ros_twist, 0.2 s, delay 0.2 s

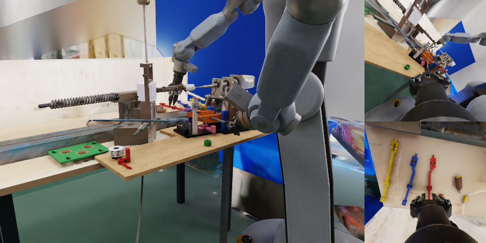R 654 -382 27, 30 -7 -95, 24 97 1, 27. L 183 80 79, 53 -77 -35, -39 -59 71, 15. Camera -71 926 307, 44 -86 -25, -89 -45 0

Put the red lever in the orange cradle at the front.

right_twist: {linear: {x: 0.002, y: -0.001, z: -0.033}, angular: {x: 0.00, y: 0.00, z: 0.00}}
right_gripper: {position: 0.027}
left_twist: {linear: {x: 0.000, y: 0.000, z: 0.000}, angular: {x: 0.00, y: 0.00, z: 0.00}}
left_gripper: {position: 0.000}
